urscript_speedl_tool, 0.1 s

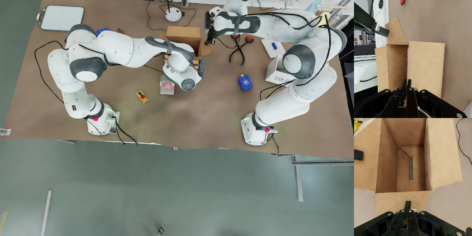R 199 995 770, -32 95 0, 5 1 100, 0. L 73 998 653, 4 61 79, -2 79 -61, 4. Camera 1201, 1 97 26, 100 -1 0

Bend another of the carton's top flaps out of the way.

speedl(in_tool([0.006, 0.001, 0.003, 0.00, 0.00, 0.00]), a=5) # right
rq_move(255) # right
speedl(in_tool([0.000, 0.000, 0.000, 0.00, 0.00, 0.00]), a=5) # left
rq_move(255) # left
